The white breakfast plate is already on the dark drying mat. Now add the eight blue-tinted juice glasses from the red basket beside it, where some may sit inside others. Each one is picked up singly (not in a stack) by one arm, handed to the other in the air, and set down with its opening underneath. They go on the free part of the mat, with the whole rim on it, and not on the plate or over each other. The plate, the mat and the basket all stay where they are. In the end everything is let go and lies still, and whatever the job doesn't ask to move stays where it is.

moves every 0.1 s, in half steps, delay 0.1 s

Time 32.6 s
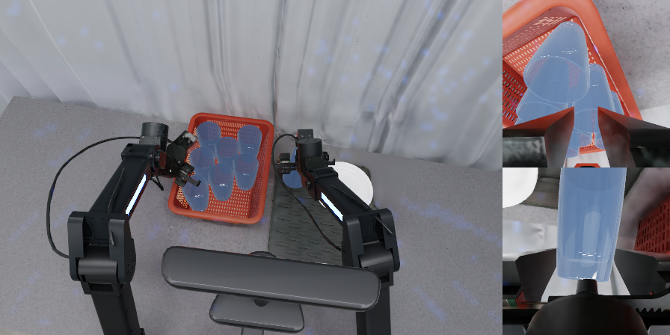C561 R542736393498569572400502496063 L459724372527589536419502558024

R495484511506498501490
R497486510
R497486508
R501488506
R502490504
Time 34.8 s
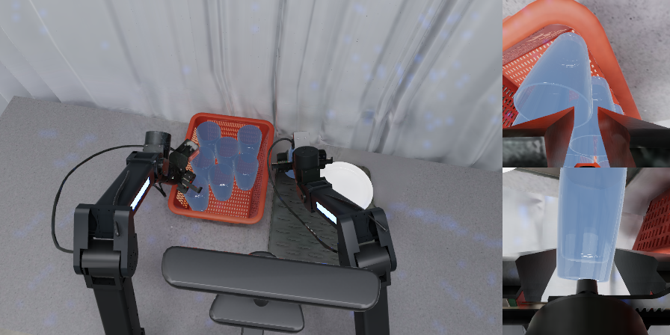C561 R541733397502551586401511496063 L459733372528590534419503558024

R500522496 L498516502
R500520496 L498516502
R500518496 L500512502
R500516496 L500506502
R499516494
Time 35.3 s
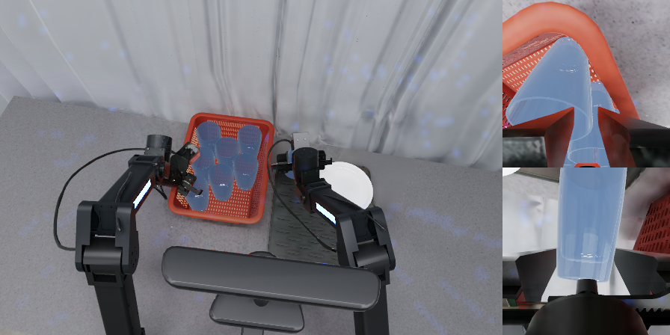C561 R541734397502551586401511496063 L459736372528590534419503558024

R499514494
R500514496
R498510498
R498506498
hold
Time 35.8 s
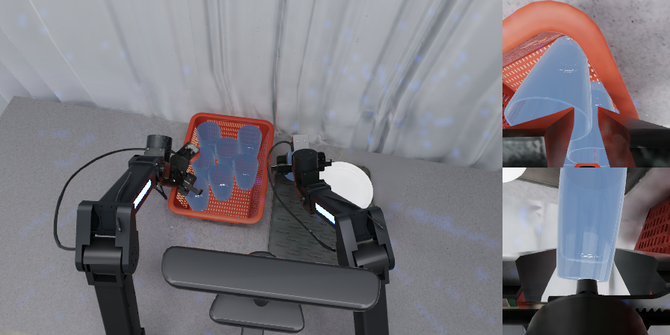C561 R541736397502552586401511495063 L459737372528590534419503558024

hold
hold
R500504500500500500522 L500500500500500502477
R500506500500500500522 L500500500500500500477
R500506500498500500518 L498500500500500500491
R500510496 L500500500500500500495
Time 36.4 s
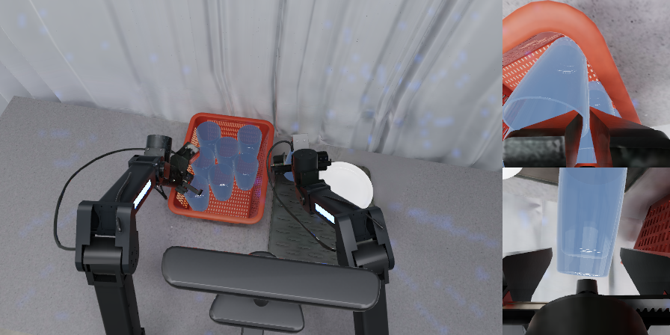C561 R541735397502551586401511496080 L459737372527590535418503558006

R502510496 L502500500500500500495
R502510496 L500500500500500500495
R500510496
R500508496
R500504498
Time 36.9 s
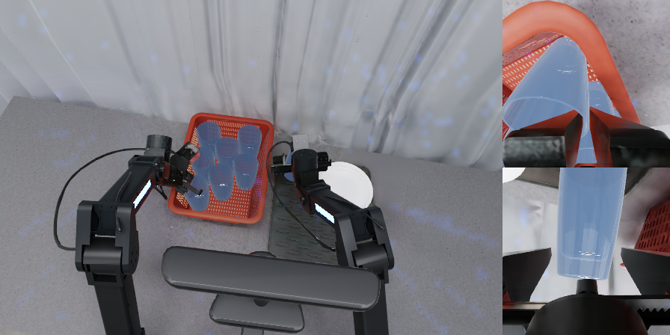C561 R541736397502552585401511496082 L459737372527590535418503558006

hold
hold
hold
R500488500 L500488500
R500476500 L500478498
R500460498502500502500 L500450498
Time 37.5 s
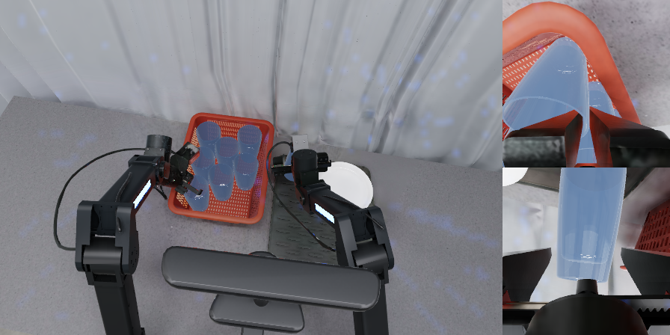C561 R541736396502553585401511495082 L459736372527590534418503558006

R500446496503500506500 L500426500
R499450492501500510500 L500414502
R501460488499500512500 L500416498
R501468486497500514500 L499418494
R501478490499500510500 L499444494
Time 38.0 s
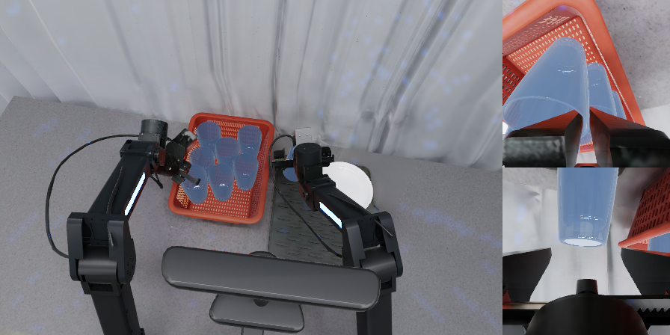C561 R540725395498552585400505494082 L459718372527590534418503558006

R503480486499500512500 L502444496
R502480480498500518500 L502434496
R500472480498500522500 L502418498
R501478488500500516500 L502446496
R500480480498500522500 L509450491497498492495
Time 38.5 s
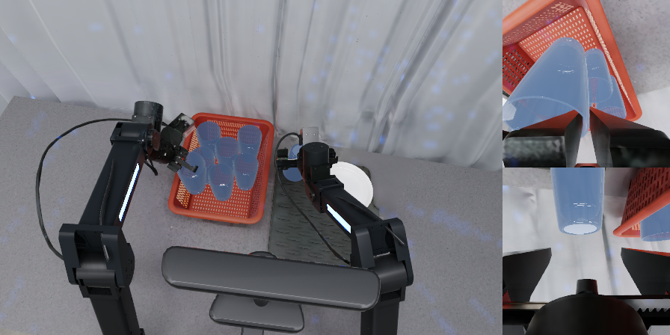C561 R540721392492553585400495494082 L459705372527590535418502558006

R501478468497500530500 L515442490492496485495
R498468466498500538500 L529446489491494475495
R499464468500500540500 L538468482487494467495
R496468466498500540500 L546488481484492461495
R496468464498500540500 L549494485483490457495
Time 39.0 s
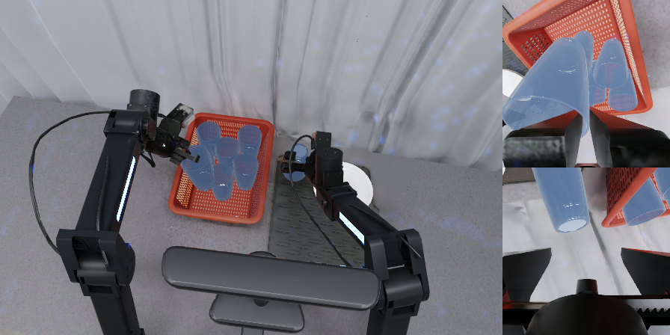C561 R541717383478551583406467495082 L466696369542586529418522553006

R496466464498500540500 L551496487485488455495
R498464464500500540500 L551494489487488455495
R498464464500500540500 L551490489487490455495
R498464466500500540500 L551486491489490453495
R498464466500498540500 L551486489489490453495
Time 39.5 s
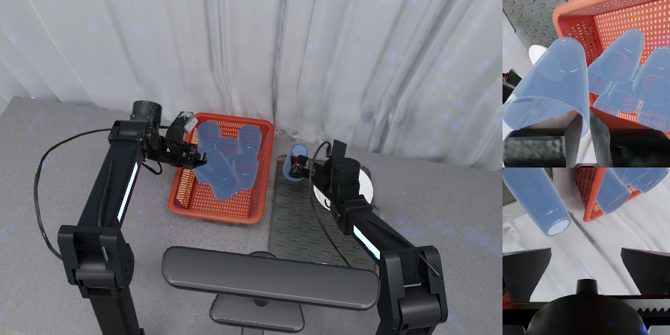C561 R540712375464545582418442496082 L475698366563574523425551542006

R498464464498498540500 L551484491489490455495
R498462464498500540500 L551482491489490455495
R496462464500500540500 L551482491489490453495
R498462464500500540500 L553482490489490453495
R498462464500498540500 L552480493489490453495
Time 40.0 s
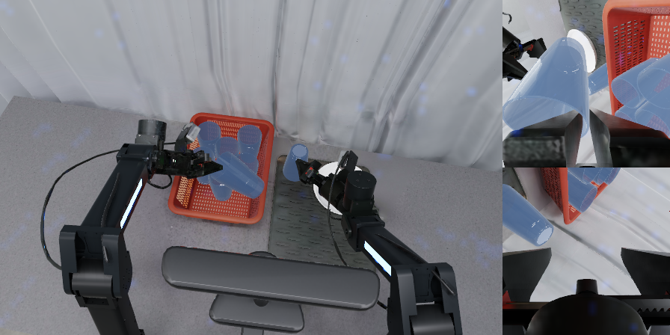C561 R540706365451533581443418499082 L487700362583550523445580524006

R498460464500498540500 L550478493489490453495
R498460464500498540500 L548476493489492453495
R500460464500500540500 L548474493491492455495
R500460464500500538500 L547474491491492455495
R498462464500500538500 L546476493491490455495
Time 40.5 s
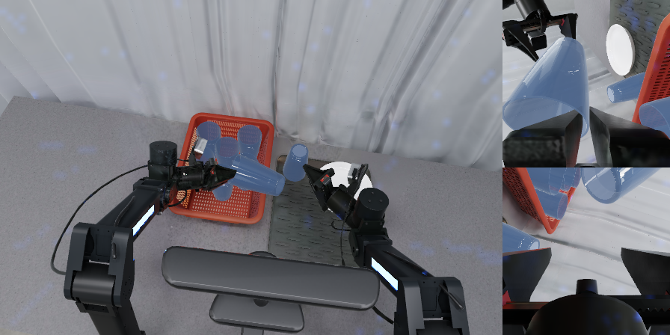C561 R539700358444519580468405501082 L497701359593526526470595510006

R496462464500498538500 L544478493491490457495
R487464473502498534500 L536478496494490462495
R480464480501498530500 L528476499495490468495
R467470491500500522500 L516478502498492478495
R462478498502502516500 L508482503500492484495
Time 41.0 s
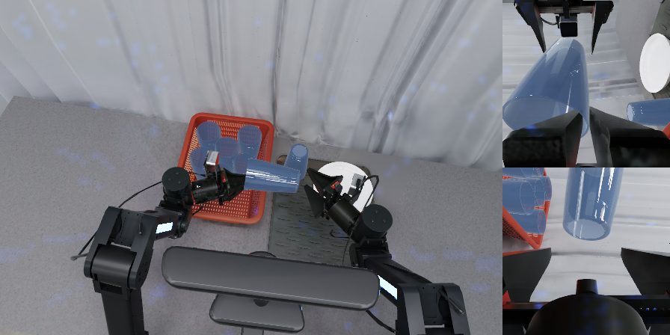C561 R536694352440505580494400502082 L506701357595503530497600499006

R474484501501502510500 L502486504503494492495
R483488506 L501486506504496496495
R483490508 L499488506504496498495
R481492508 L499488506504496498495
R485494508 L498490504506496497495
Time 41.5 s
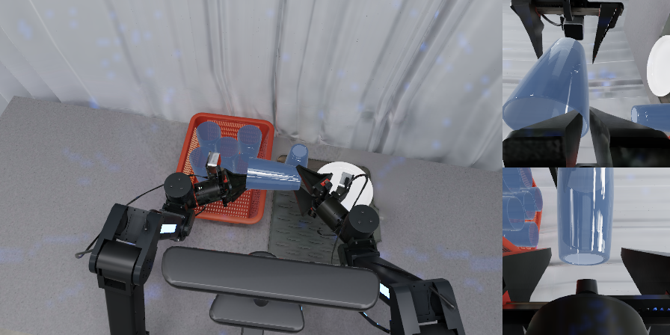C561 R529692352439502580500400502082 L507700357595499532502600497006

R490496505 L498490504506498499495
R490496503 L498492504
R488496505 L500496502
R486496505
R492496505
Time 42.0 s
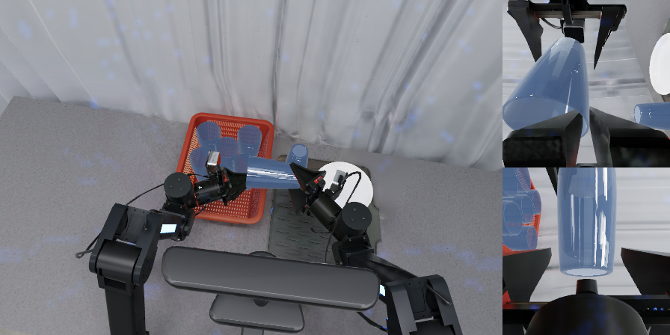C561 R526692354440502580500400502082 L507699357595498532503600499006

R498496502
R500496500
hold
hold
hold
hold
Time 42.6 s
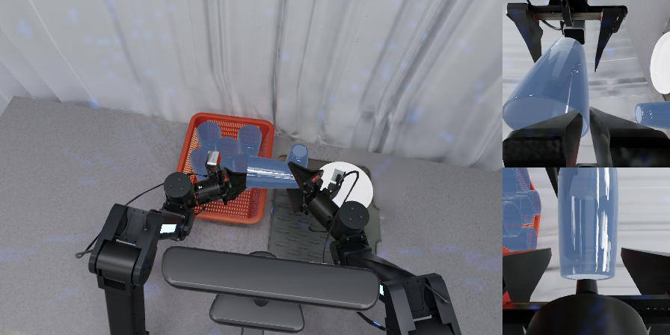C561 R525692354440502580500400502082 L507699357595498532502600500006

hold
hold
hold
hold
hold
R500500500500500500460
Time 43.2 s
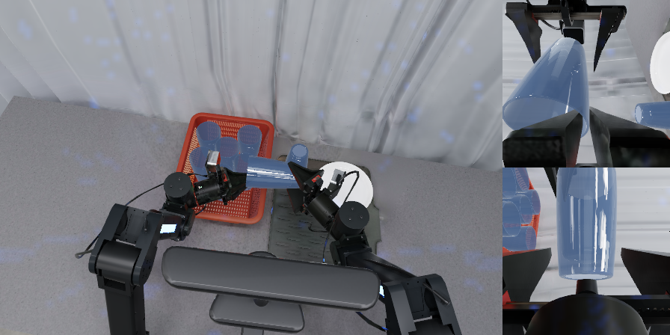C561 R525692354440502580500400502082 L507699357595498532502600500006

R500500500500500500460
R500500500500500500460
R500500500500500500460
R500500500500500500460
R500500500500500500460
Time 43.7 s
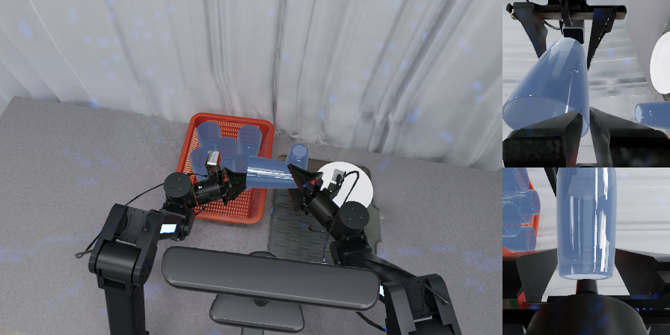C561 R525692354440502580500400502062 L507699357595498532502600500006

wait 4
R504500500 L494500501500500500518
R506500499 L488500501500500500518
R516500500 L472502503500500500513
R522494500504500498490 L456506505498500502500
R528496501505498489490 L447510508497500510500
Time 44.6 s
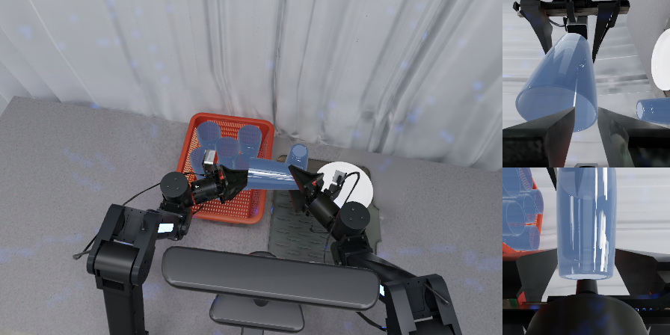C561 R527693354441503580499400504062 L502698358594498534502600501023

R526500503504496481490 L445514508498500518500
R519506508503496474490 L457524509497500526500
R513510513502494466490 L467532510497500532500
R512514515504494459490 L475538509496500539500
R508518515503494455490 L481540506496500543500
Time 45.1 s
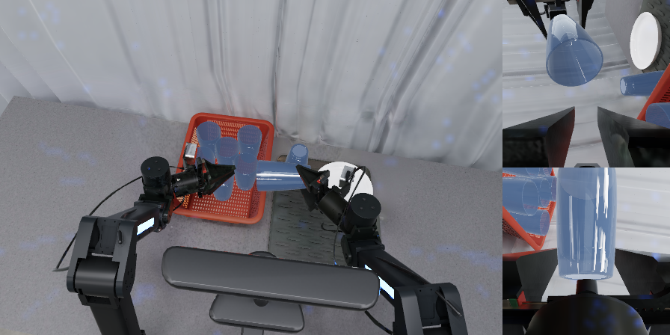C561 R532695356441515579480402503062 L493700362592514536485599501023

R508518517503494453490 L481542508497496545500
R510518519503496453490 L479542510497496545500
R512518519503496453490 L479540510496496543500
R512518521503496453490 L479538508496496543500
R510520521503494455490 L479536508499496544500
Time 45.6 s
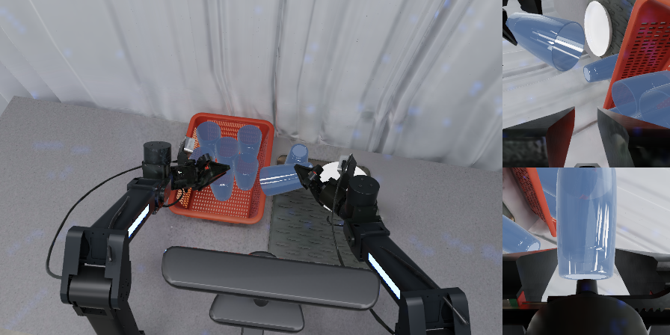C561 R535700360447535577446416502062 L488707366581544539453588500023

R508522519501494456490 L481534508499498544500
R510520519501496454490 L479532510496496543500
R510518519503496453490 L479536510496496543500
R510522521503496453490 L477538508496496543500
R510526521501496456490 L477536508496496543500
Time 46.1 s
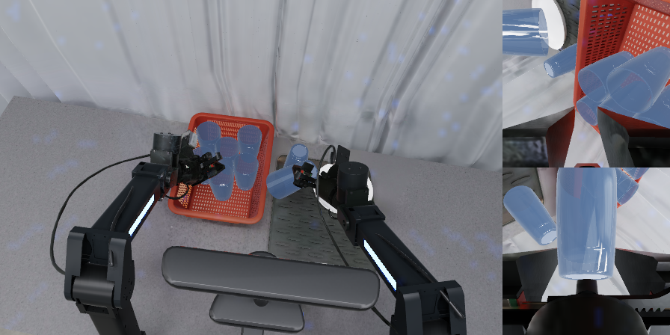C561 R538706364462554575417444499062 L482713369558570543424564498023

R510534523501494456490 L477534510496496543500
R512538523503496455490 L477536510494494543500
R512544523503496455490 L477536508494494543500
R511546525503496455490 L475534509496494543500
R511550525504496457490 L475532509496496543500
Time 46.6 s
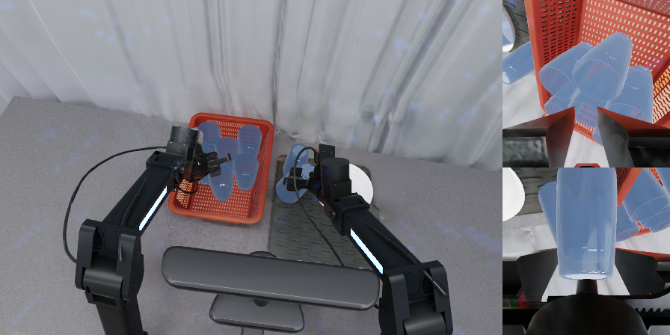C561 R540716368480566573403477495062 L478718373530584545407536495023

R510550521504498463490 L475530509496496541500
R508528519506498477490 L482524504495496527500
R506520517507500487490 L486520501496496521500
R504520516505500491490 L488518501496496519500
R501524514503500492490 L488518501496498517500
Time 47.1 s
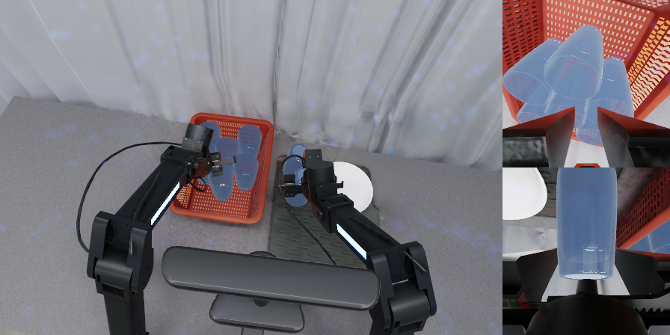C561 R541725370491568572400496492062 L475721375511589545401516493023

R501522510503500494490 L492518499495498515500
R501510510 L494514497497498508500
R501506510 L496512496497498506500
R499506508 L494512497497498506500
R499512506 L494512499497498506500
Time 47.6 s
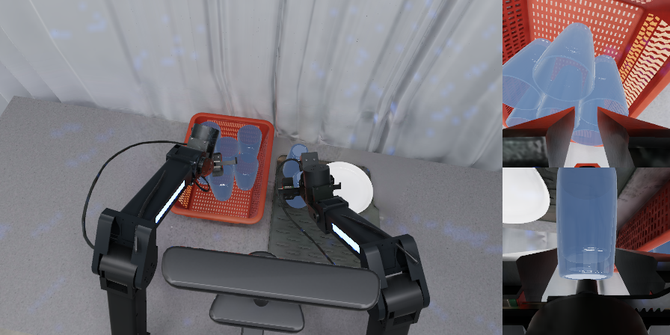C561 R541730371493568573400500491062 L473723376503589545401508492023

R501512508 L496512496497500506500
R501512508504502500490 L496512496495500507500
R501508508 L496512496495498507500
R501502506 L496512496496498504500
R499498506 L497512494
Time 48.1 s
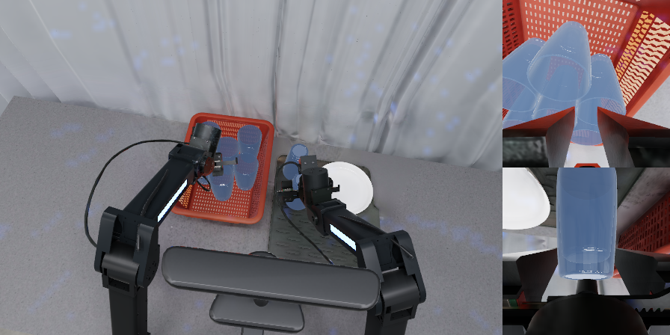C561 R542733371494568573400501491062 L473723377500589545400504492023

R499496506 L498512496
R499496508 L500508496
R501496508 L498508496
R501496506 L498508496
R501496506 L500506498
R500496504 L500504498
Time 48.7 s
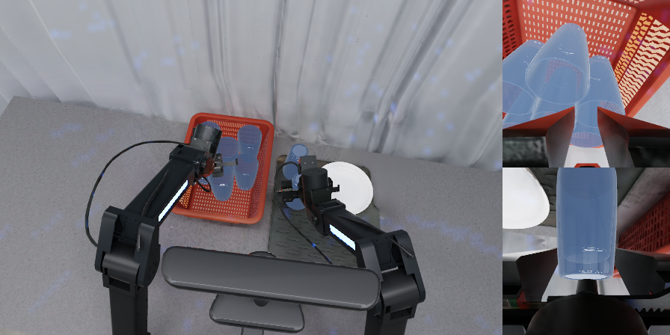C561 R541733371494568573400501491062 L472724376499590545400503492023

hold
hold
hold
R500506502 L500518500
R500512502 L500536500
R500514500 L500540502
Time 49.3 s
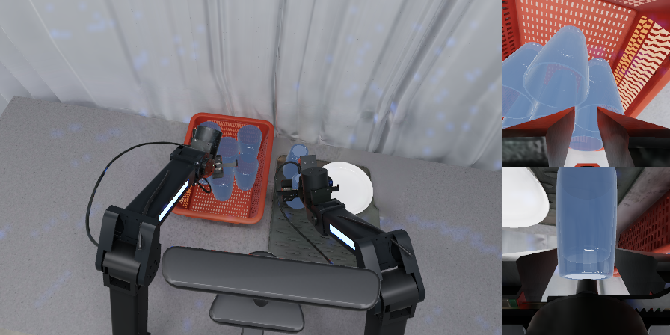C561 R541734372494567574400501491062 L472726376499590544400503491023

R500508500 L500522504
R500508498 L503516506
R502510498 L500518504
R502512496 L500522502
R502510496 L500518502
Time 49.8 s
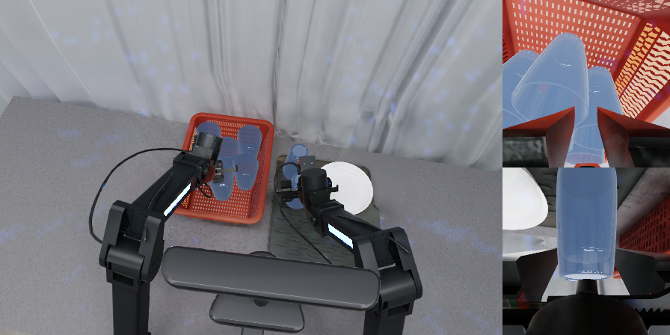C561 R541735372494567574400501492062 L472733376499590544400503491023

R500510498 L500516502
R500508498 L500516502
R502510496 L500516502
R500506498 L500512502
R500506498 L500506502
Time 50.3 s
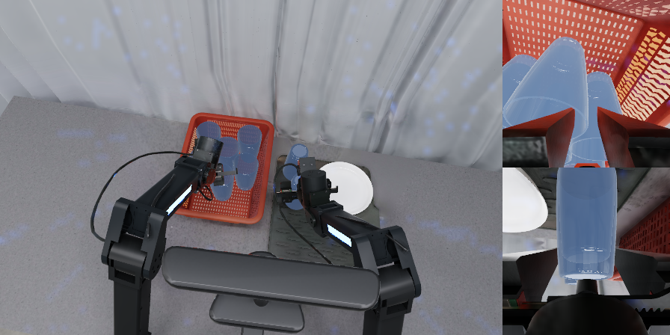C561 R541737372494567574400501492062 L472736376499590544400503491023

R502504496
R502504496
R500506496
R500504498
R502504498
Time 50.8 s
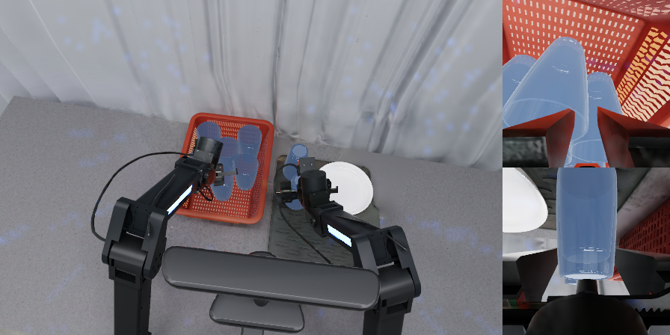C561 R541737372494567574400501492062 L473737376499590544400503491023

R500504496
R500504498
R500504498
R500504498
R500504498
R500504498
R500504498
R500504498
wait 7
R502502498498500500522 L500500500500500500478
R500502498498500500522 L500500500500500500478
R500502498498500500518 L500500500500500500490
R499488506 L500500500500500500495
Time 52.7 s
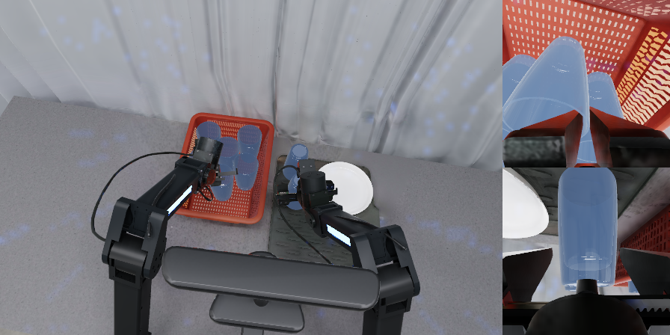C561 R542739371495569572400501492080 L472737376499590544400503491006

R499486506 L500500500500500500495
R499488506 L500500500500500500495
R499490506
R500494504
R500494502
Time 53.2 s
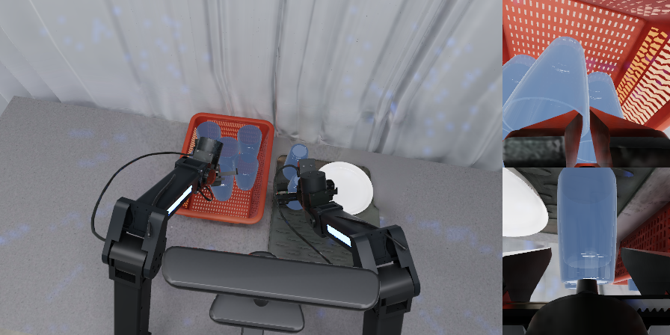C561 R541738371494568573400501492081 L472737376499590544400503491006

R500496502
hold
hold
hold
R499486494 L500490496
R501472488 L501480492
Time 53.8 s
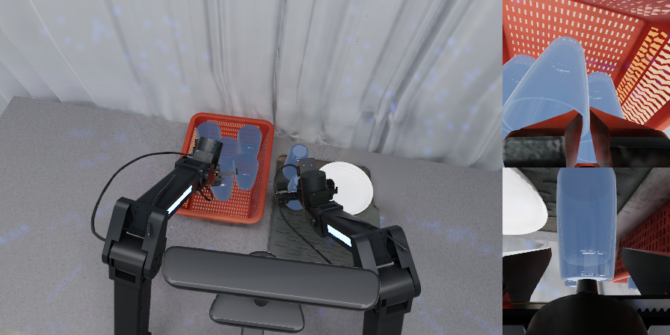C561 R541736372494568574400501491081 L472737376499590544400503491006

R502458480500500504500 L500454484
R503458474497500506500 L502430482
R501456472495502515500 L504404477502500496495
R501454470496502521500 L505394473501500492495
R501466472497502524500 L511400473500500484495
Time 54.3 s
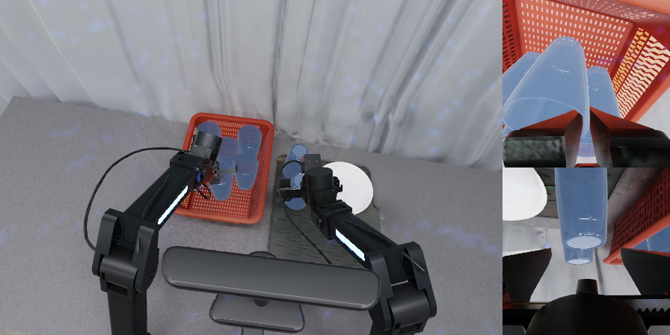C561 R541725368490566575401494492081 L472724371499590543400503492006

R499476476497502526500 L518414476500502478495
R498486482496502523500 L518436482500502480495
R498484484497502526500 L523436486499504474495
R498480484497502532500 L525428489500504466495
R497486488499502526500 L523440492501502470495
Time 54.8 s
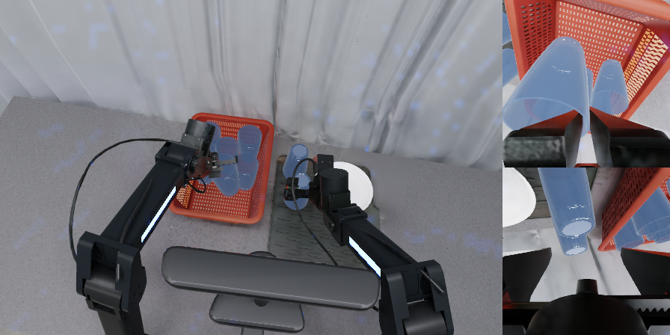C561 R541719363478563574404474494081 L476707367514589543402519494006

R495482488499502528500 L529440491503502468495
R496478484500504534500 L533436488500504460495
R494470483500502540500 L539436490501506452495
R496470484500504540500 L539444490503506451495
R496470482500502540500 L541468490503506451495
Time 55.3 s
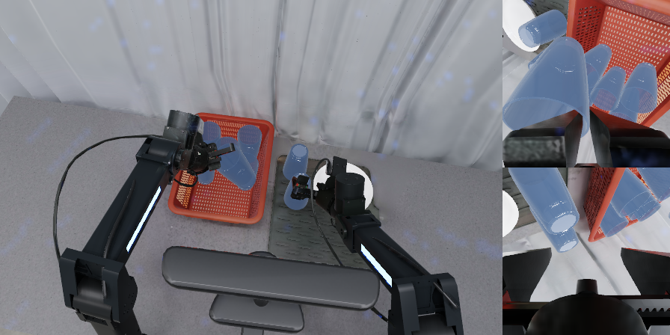C561 R541713360463554575416446497081 L483695364543580541413549495006

R496470482498502540500 L543482491503506449495
R496468484500502540500 L544488493503506449495
R494468485500502540500 L544486493505508449495
R494468485500504542500 L542484494507508449495
R496466484500504542500 L542482494507506447495
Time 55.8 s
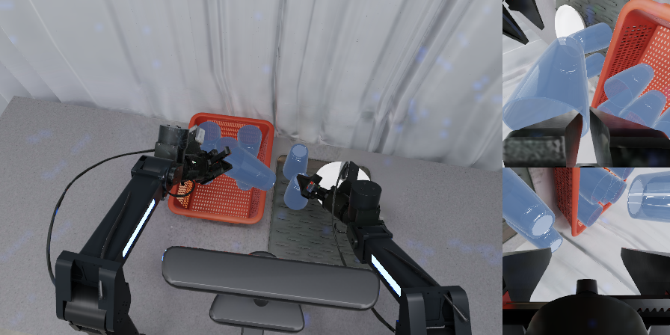C561 R540707357450542576435424499081 L491697361567563538433574495006

R496466484500502542500 L542482494507506447495
R496466484500502540500 L540478494509508449495
R496466482500502540500 L540478494509508449495
R498466484500504540500 L537484492507508449495
R498464484500504540500 L537482492507508449495
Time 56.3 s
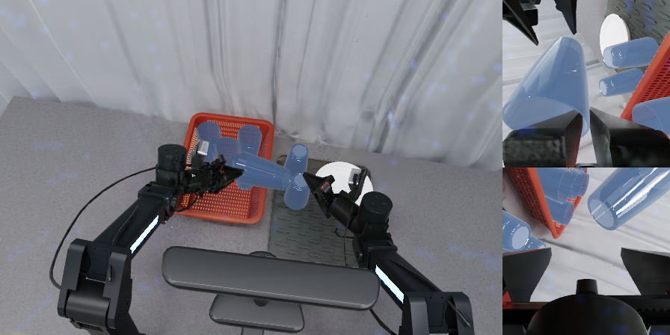C561 R540700353442522578466406502081 L499700359587531537468595496006

R498464484500502542500 L537480490507508451495
R491466487502502538500 L533476488508508457495
R483470492502502534500 L527478489508508463495
R470476501501502526500 L517478492507506473495
R463482508500502520500 L511480493506504481495
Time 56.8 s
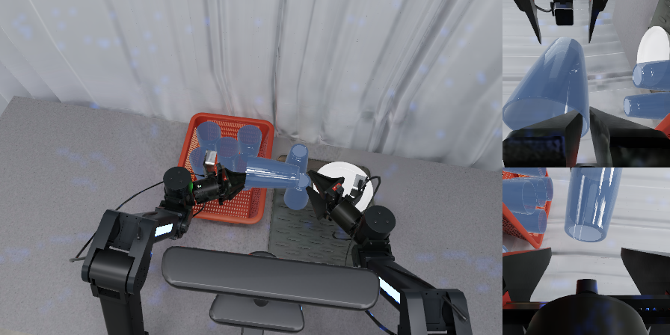C561 R537694350439506579492400501081 L506701358594505535496600497006

R475490507499504512500 L506480495507504489495
R479494508501504506500 L504486496505502493495
R479496510 L502488496
R477498510 L502488498
R481500508 L502490498
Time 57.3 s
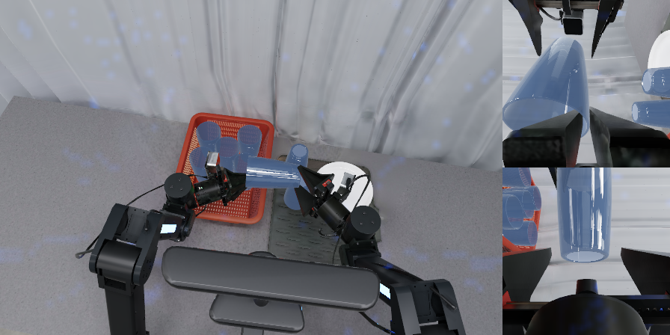C561 R530692352440501580500400501081 L507700357594499534502600498006

R486504505 L502490498
R488504505 L502492498
R489504507 L502494498
R487504507 L500494500
R487506507
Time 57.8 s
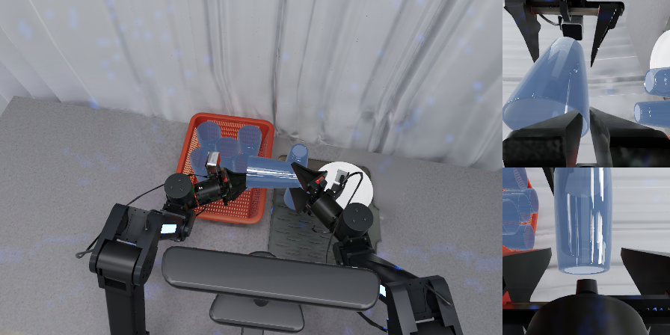C561 R526691354440501580500400501081 L507699357594498534503600499006

R492506505
R496506502
R500504500
R500504500
R500504500
R500504500
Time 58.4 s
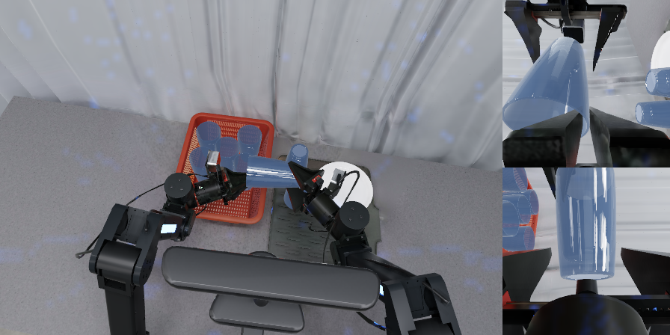C561 R525691354440501580500400501081 L507698357594498533503600500006

hold
hold
hold
R500502500500500500460
R500500500500500500460
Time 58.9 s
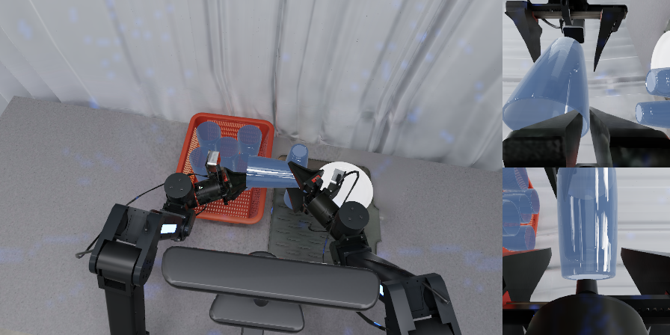C561 R525692354440501580500400501075 L507698357594498533503600500006

R500500500500500500460
R500502500498500500460
R500502500498500500460
R500502500498500500460
hold
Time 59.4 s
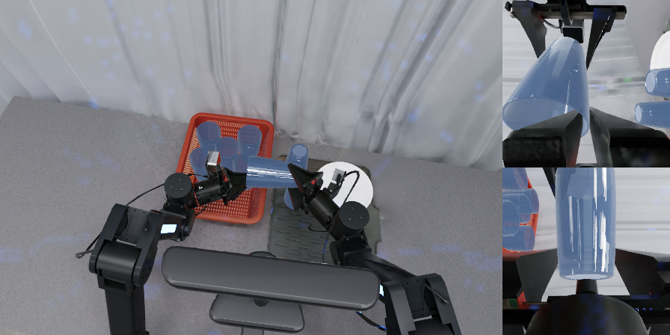C561 R525691354440501580500400501062 L507699357594498533503600499006

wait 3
R502502500 L494500501500500500518
R506502499 L488500501500500500518
R516502498 L474502503500500502513
R526496495504500498490 L456506507498500504500
R540500496503502490490 L447512514499498512500
R548506495502502482490 L450516517500498518500
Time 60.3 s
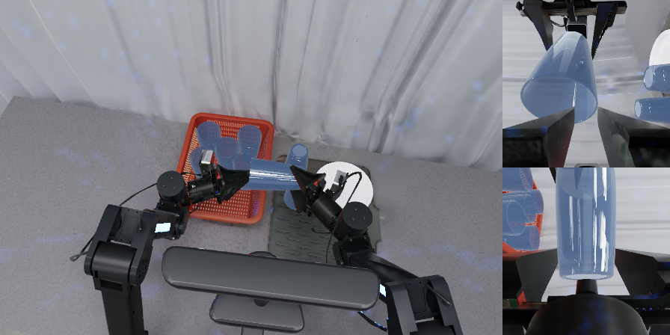C561 R529694353441505581497400505062 L500697359594499534500600502023

R547510491503500472490 L465528516497498526500
R547514487502498464490 L478536516495498533500
R547522487500498458490 L488540517494498539500
R547524489499498456490 L494544519494496543500
R547522491501498454490 L496548519495494545500
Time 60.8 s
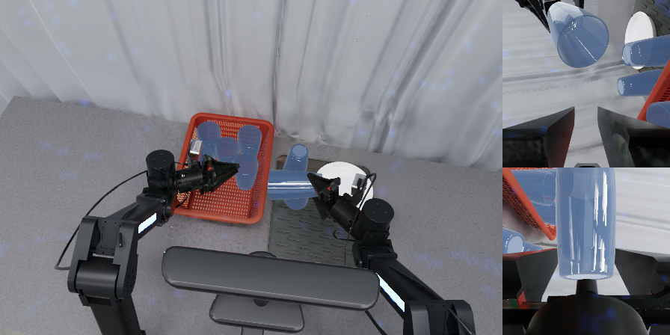C561 R541699351445522580474404509062 L495700364592519535479598503023

R547522491501498454490 L494548519497496547500
R550522493501500454490 L496546517497496547500
R552522495501500454490 L494546517497496545500
R554520494503500453490 L494548517495496545500
R554518494503500451490 L494548517495496545500
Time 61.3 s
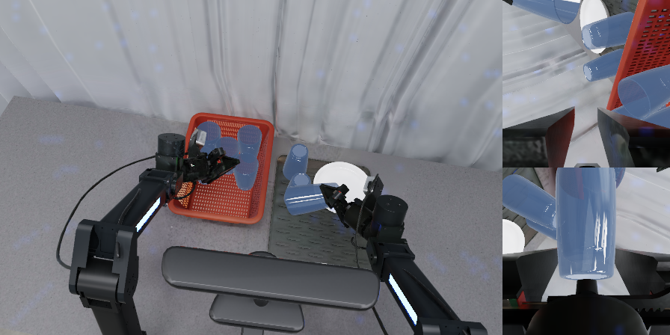C561 R554707347458546578440421514062 L494707371577550540445583503023

R554518496501500452490 L492546515495496547500
R554518498501500452490 L492546515495496547500
R556518496501500452490 L490546515495494545500
R556518496501500452490 L490546515495494545500
R556516498503500451490 L490544515493494545500
